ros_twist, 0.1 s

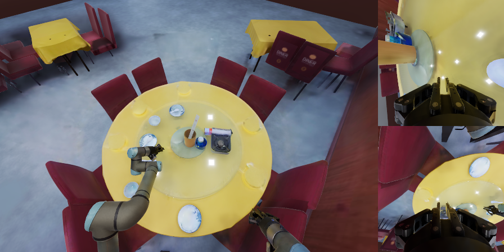R 369 -303 407, 46 1 -89, -1 100 0, 19. L 826 288 49, 44 -51 -74, -48 57 -67, 17. Camera 312 24 1224, 55 3 -83, 5 -100 0

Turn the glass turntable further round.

right_twist: {linear: {x: 0.000, y: 0.000, z: 0.000}, angular: {x: 0.00, y: 0.00, z: 0.00}}
right_gripper: {position: 0.020}
left_twist: {linear: {x: -0.026, y: -0.015, z: 0.001}, angular: {x: 0.04, y: 0.02, z: 0.10}}
left_gripper: {position: 0.017}
